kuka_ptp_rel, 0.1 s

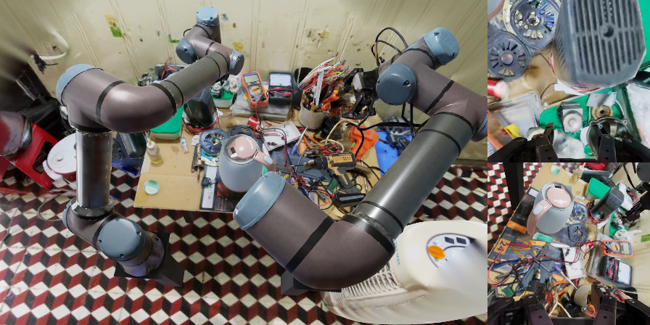R joints 50 -110 101 -77 -65 30, 407 -324 394, 23 36 -91, 90 27 33, 63. L joints 64 -57 75 -111 -89 -5, 706 112 164, 7 -2 -100, 34 94 0, 53. Camera -194 -46 1069, 49 2 -87, 6 -100 2

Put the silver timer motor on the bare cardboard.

R: GRIP(63.3)
L: PTP_REL {A1 0.01, A2 0.27, A3 0.40, A4 -0.68, A5 0.00, A6 0.01}
L: GRIP(54.0)
